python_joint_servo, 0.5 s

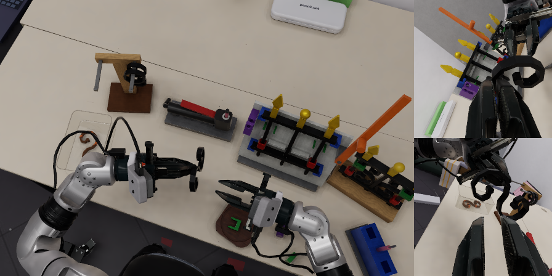R joints -40 -56 36 -10 46 -16 47, 251 -6 191, 5 100 -1, 91 -4 42, 16. L joints -16 52 1 -24 -25 -11 -50, 261 64 217, 34 -94 -4, -67 -21 -71, 4. Camera 75 -34 922, 34 12 -93, 32 -95 0
right.servo_j([-0.705, -0.974, 0.631, -0.183, 0.796, -0.276, 0.827])
right.gripper.move(0.016)
left.servo_j([-0.276, 0.902, 0.021, -0.426, -0.440, -0.195, -0.876])
left.gripper.move(0.004)

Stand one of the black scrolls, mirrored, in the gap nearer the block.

right.servo_j([-0.703, -0.978, 0.624, -0.180, 0.812, -0.278, 0.831])
left.servo_j([-0.433, 0.944, -0.029, -0.356, -0.461, -0.319, -1.061])
left.gripper.move(0.000)
